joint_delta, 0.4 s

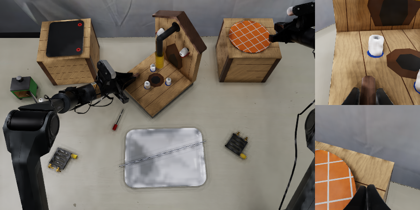R joints -20 137 -120 54 44 -67, 617 -388 195, 79 30 -53, 35 -94 0, 0. L joints -3 134 -75 69 -54 -35, 507 105 63, 54 -78 -31, -83 -56 0, 12. Camera 4 6 852, 45 0 -89, 0 -100 -1

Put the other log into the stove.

L545395589535494474488
